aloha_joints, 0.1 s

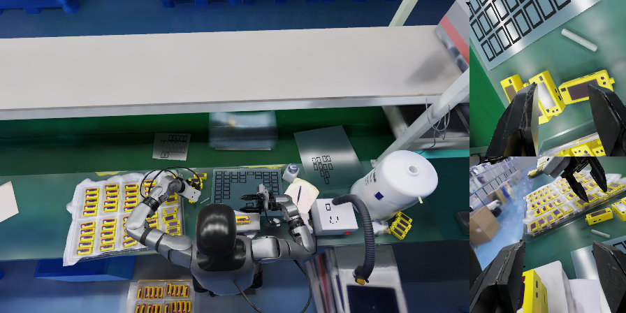R joints -12 -51 6 -12 57 27 70, 208 -78 142, 3 100 -7, 91 -6 -41, 54. L joints -68 78 -64 -4 -10 -8 -56, 294 132 84, 17 -44 -88, -79 47 -39, 39. Camera -144 -36 1176, 49 -2 -87, -4 -100 0
[-1.185, 1.367, -1.124, -0.078, -0.169, -0.142, -0.983, 0.49, -0.217, -0.884, 0.108, -0.205, 0.992, 0.473, 1.217, 0.68]

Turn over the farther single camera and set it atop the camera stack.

[-1.237, 1.301, -1.149, 0.018, -0.042, -0.313, -1.054, 0.50, -0.217, -0.884, 0.108, -0.205, 0.992, 0.473, 1.217, 0.69]
